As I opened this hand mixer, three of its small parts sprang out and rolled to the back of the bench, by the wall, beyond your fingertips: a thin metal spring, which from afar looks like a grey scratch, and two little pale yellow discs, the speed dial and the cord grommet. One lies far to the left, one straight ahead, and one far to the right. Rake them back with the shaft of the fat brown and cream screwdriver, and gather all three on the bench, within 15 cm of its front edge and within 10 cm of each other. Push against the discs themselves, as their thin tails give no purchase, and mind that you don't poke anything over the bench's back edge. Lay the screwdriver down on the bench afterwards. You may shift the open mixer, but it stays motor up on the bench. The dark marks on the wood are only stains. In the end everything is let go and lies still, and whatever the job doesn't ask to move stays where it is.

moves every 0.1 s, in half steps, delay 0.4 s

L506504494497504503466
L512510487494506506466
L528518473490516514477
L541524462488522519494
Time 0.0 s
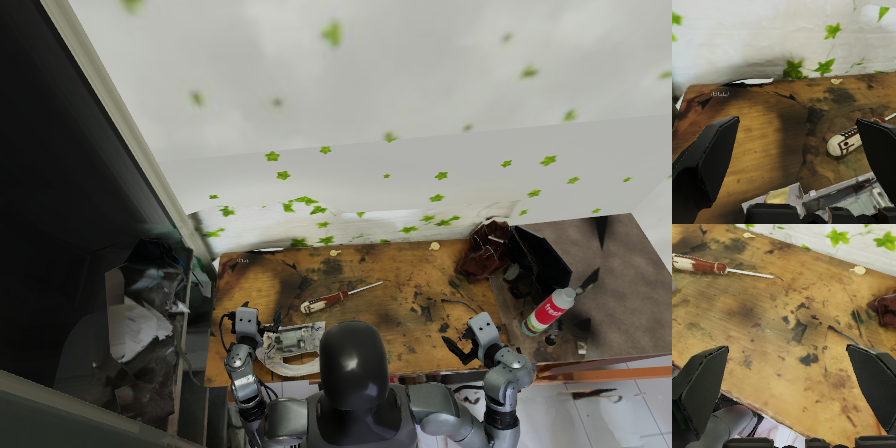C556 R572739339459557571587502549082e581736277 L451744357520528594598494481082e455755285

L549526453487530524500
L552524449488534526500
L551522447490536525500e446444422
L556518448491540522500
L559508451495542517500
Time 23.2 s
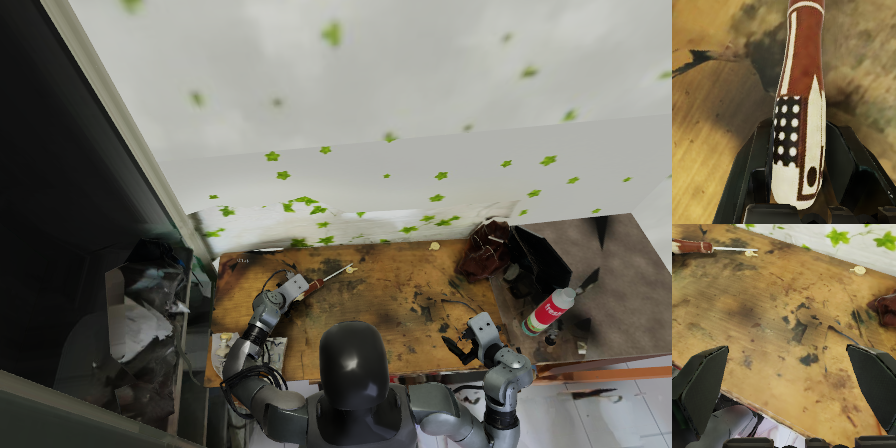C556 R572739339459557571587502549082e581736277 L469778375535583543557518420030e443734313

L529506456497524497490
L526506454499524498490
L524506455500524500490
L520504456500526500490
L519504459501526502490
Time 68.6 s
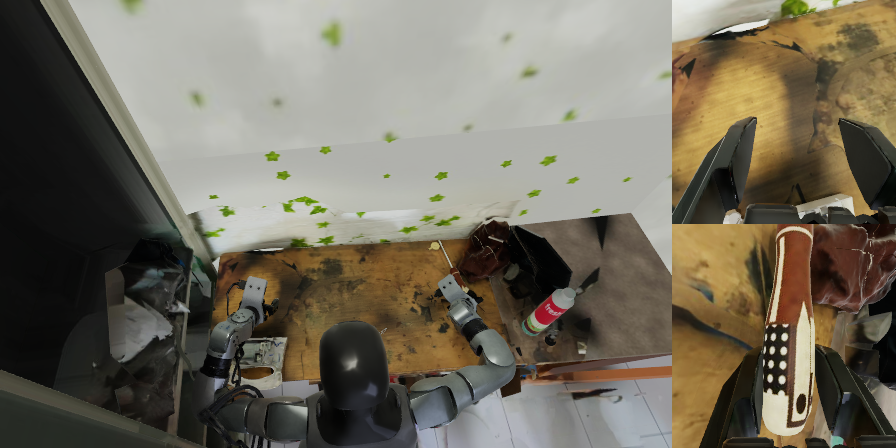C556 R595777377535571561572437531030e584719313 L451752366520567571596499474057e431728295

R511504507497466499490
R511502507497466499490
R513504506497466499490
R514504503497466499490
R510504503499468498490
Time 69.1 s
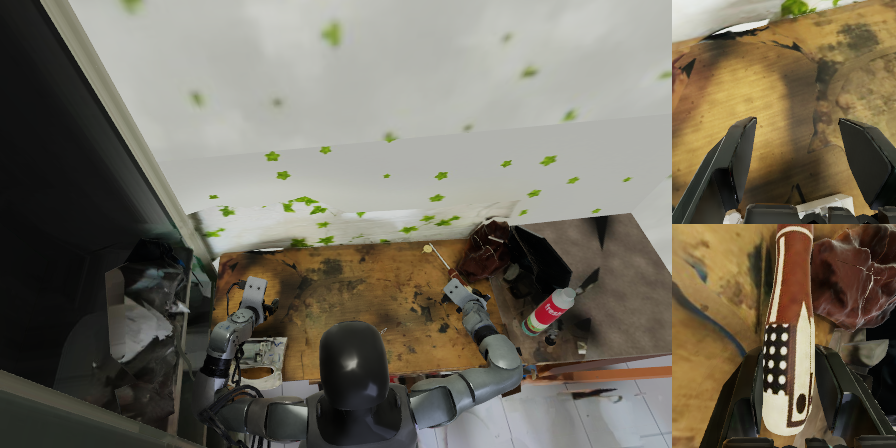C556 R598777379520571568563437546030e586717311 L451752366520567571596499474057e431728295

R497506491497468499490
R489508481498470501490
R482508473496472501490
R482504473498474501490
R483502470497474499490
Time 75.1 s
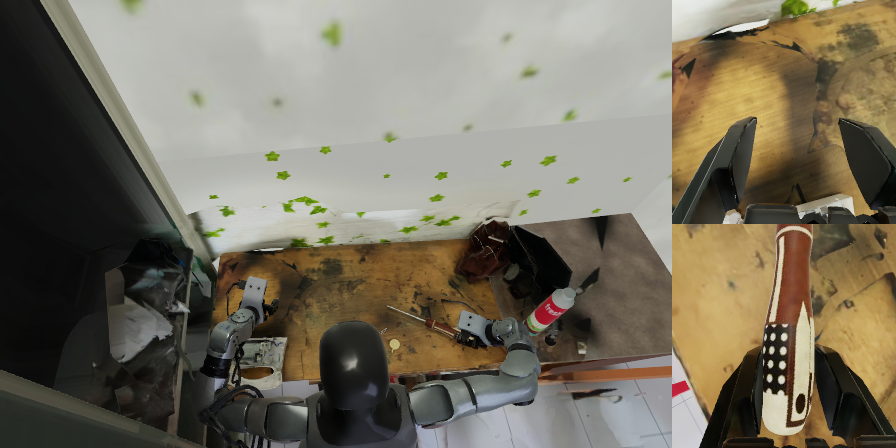C556 R584778348452584525539495592030e589711303 L451752366520567571596499474057e431728295

R499516492493502498490
R503514490493502498490
R500512489494502500490
R499508492
R501506491
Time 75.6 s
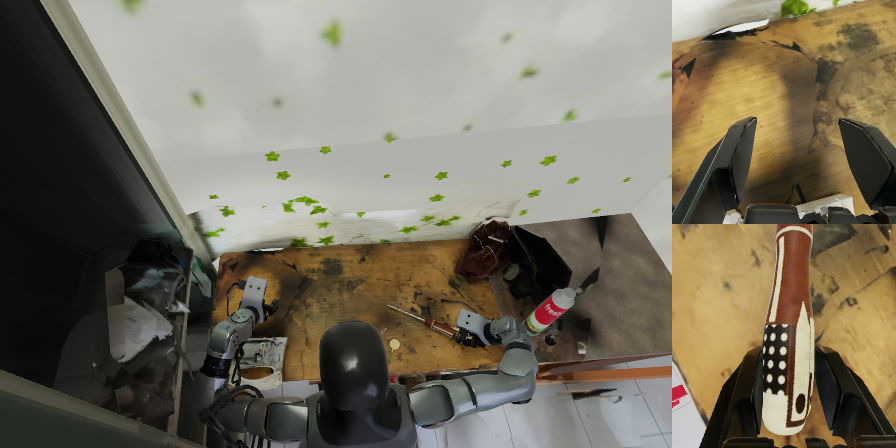C556 R584779349453585523541498591030e589712304 L451752366520567571596499474057e431728295

R501506491
R499506492
R500506494
R500504494
R501504496
R501502496
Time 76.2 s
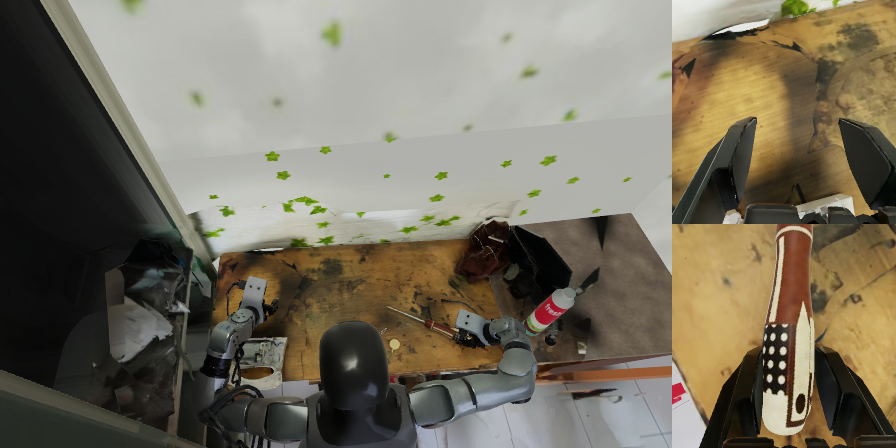C556 R584780348454586522540498591030e589713304 L451752366520567571596499474057e431728295

R501502497
hold
hold
hold
hold
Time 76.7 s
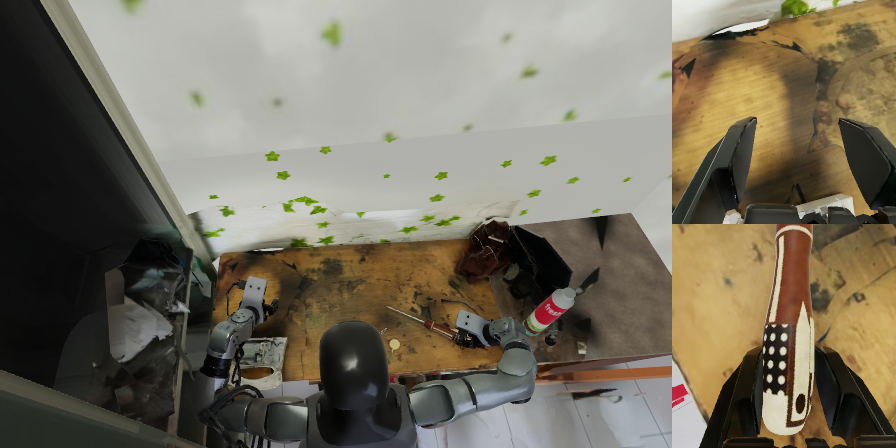C556 R584781348453586521541500591030e589713304 L451752366520567571596499474057e431728295

R502500499500500500528
R502500499500500500528
R500500500502500499524
R496500501503500501506
R496498501
R499498503
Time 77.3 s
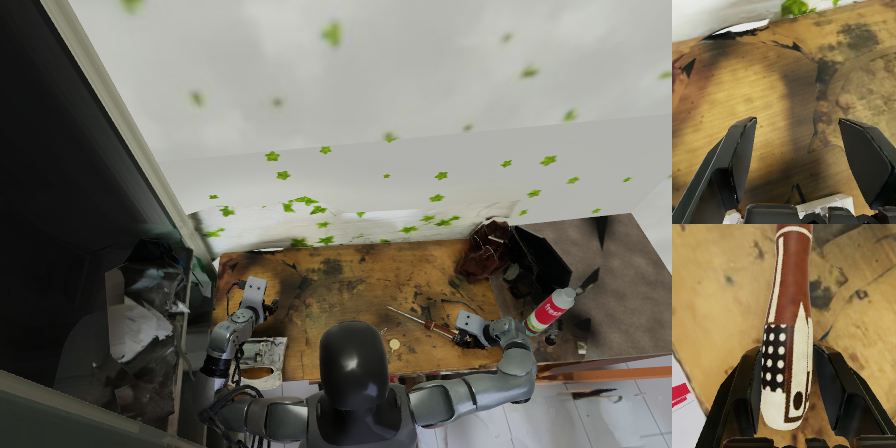C556 R584781347454586521542501591042e589713304 L451752366520567571596499474057e431728295

R499498503
R499486503
R501474502
R499478503
R497478503
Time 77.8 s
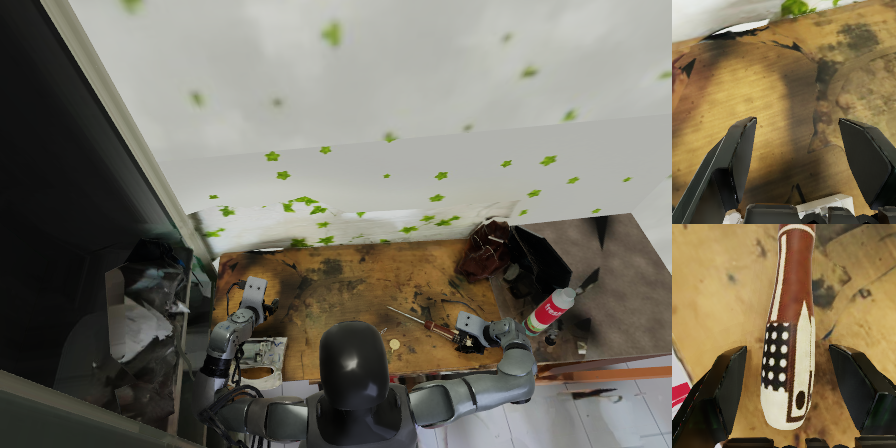C556 R584781347453586521541501591056e589713304 L451752366520567571596499474057e431728295

R497474503501500504500
R497464503
R495464504502500506500
R493462505502500506500
R495474504
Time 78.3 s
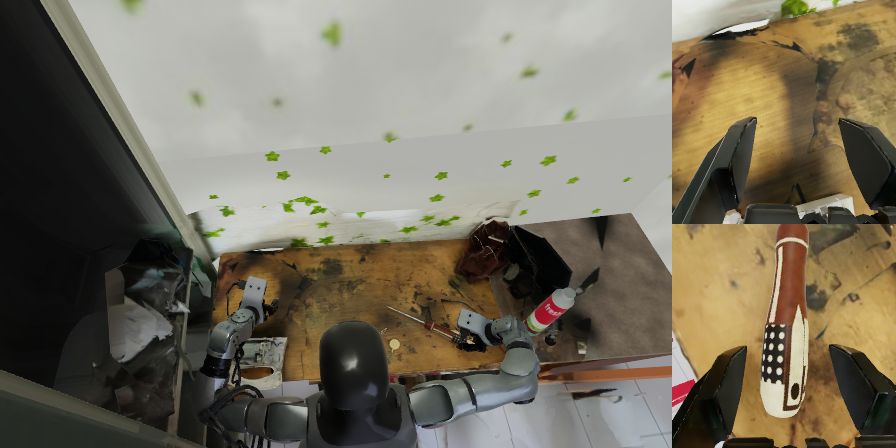C556 R584776347454586522542500591056e589709303 L451752366520567571596499474057e431728295

R496474506504500505500
R494472506505500509500
R494464506506500511500
R493462509506500511500
R495460510505500509500
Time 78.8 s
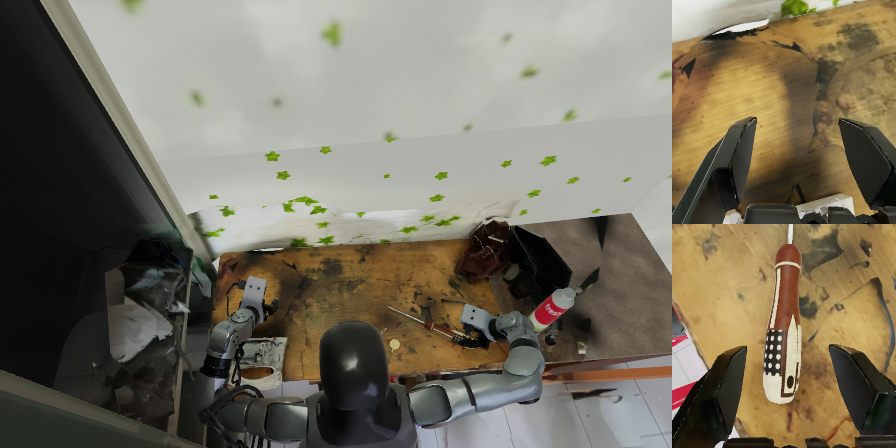C556 R584770348452585522542500591056e589705303 L451752366520567571596499474057e431728295

R496470508505500507500
R496472508505500507500
R496470508505500509500
R498474507505500507500
R500484506
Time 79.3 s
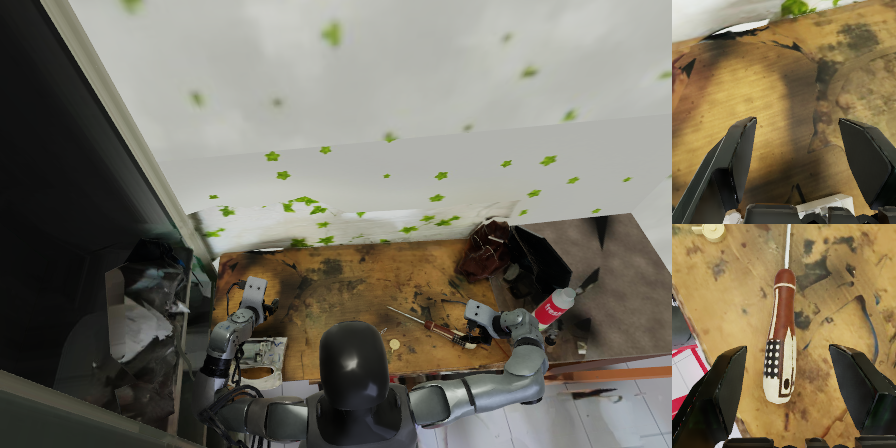C556 R583764349447581525542500591056e589703302 L451752366520567571596499474057e431728295

R501492504
R503494503
R503496503
R503496503
R503496501
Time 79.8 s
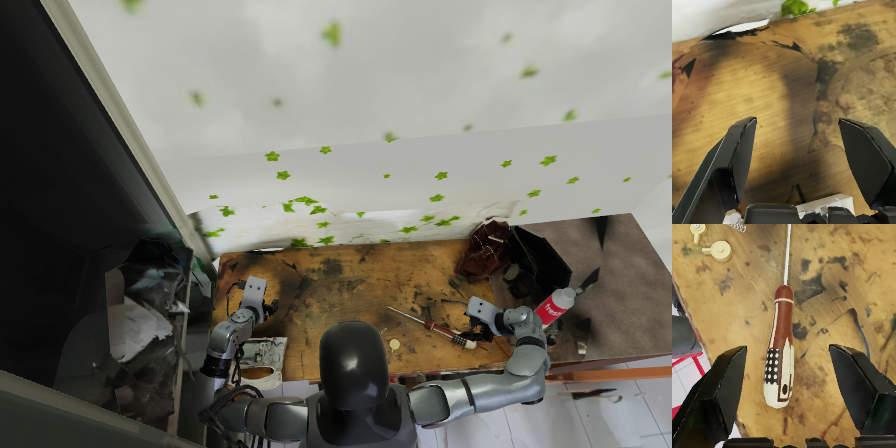C556 R582760350443578526542500591056e589702302 L451752366520567571596499474057e431728295

hold
hold
hold
hold
hold
hold
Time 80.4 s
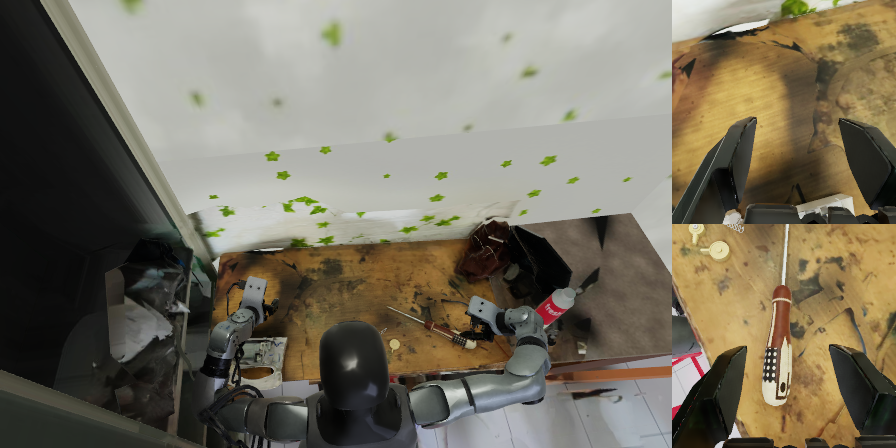C556 R583759350443578527542500591056e589701302 L451752366520567571596499474057e431728295

hold
hold
hold
hold
hold
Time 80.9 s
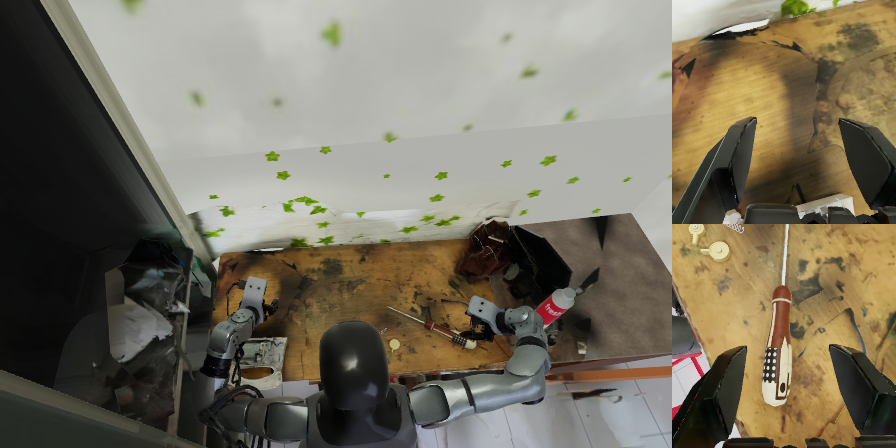C556 R582759350443578527542500591056e589701302 L451752366520567571596499474057e431728295

hold
hold
hold
hold
hold
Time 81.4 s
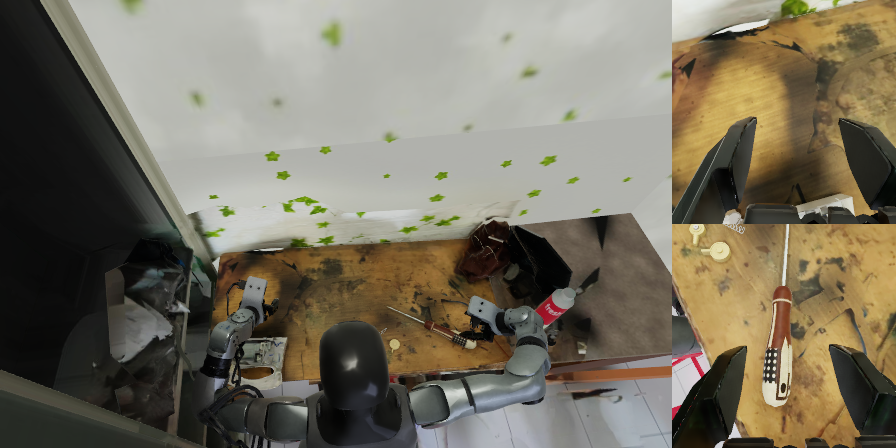C556 R582759350443578527542500591056e589701302 L451752366520567571596499474057e431728295

done
